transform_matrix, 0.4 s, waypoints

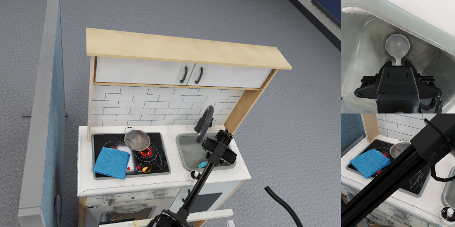R 337 -279 14, 0 0 -100, -87 -49 0, 24. Camera -218 235 912, 64 -29 -71, -16 -96 25
matrix: 0.486 -0.874 0.001 0.337 -0.874 -0.486 0.001 -0.279 -0.001 -0.002 -1.000 0.014; gripper: 0.024

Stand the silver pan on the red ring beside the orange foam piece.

matrix: 0.508 -0.861 0.015 0.325 -0.861 -0.508 0.007 -0.274 0.001 -0.016 -1.000 0.083
